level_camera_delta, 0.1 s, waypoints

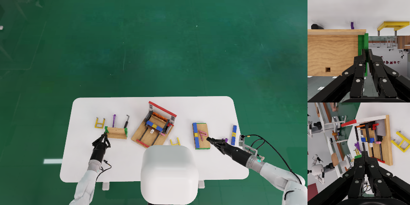R 323 1133 378, -66 43 61, 28 90 -33, 0. L -298 1319 473, 7 43 90, -100 -1 8, 6. Camera 1393, 1 88 47, 100 -1 0

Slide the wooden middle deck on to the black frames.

R500500501500500500501 L500498500500499499494
